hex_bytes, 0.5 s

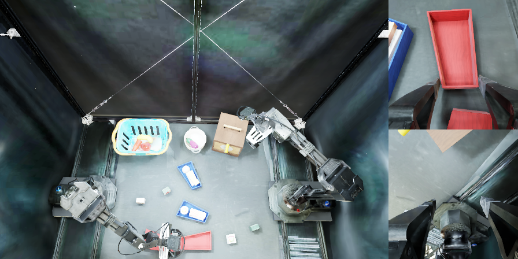R 296 999 426, 3 100 -2, 76 -1 65, 61. L -34 1224 29, 75 66 -2, -2 -1 -100, 53. Camera 1252, 1 90 43, 100 -2 0

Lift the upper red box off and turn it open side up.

8008008008008008000057FE80480180B7FB811000
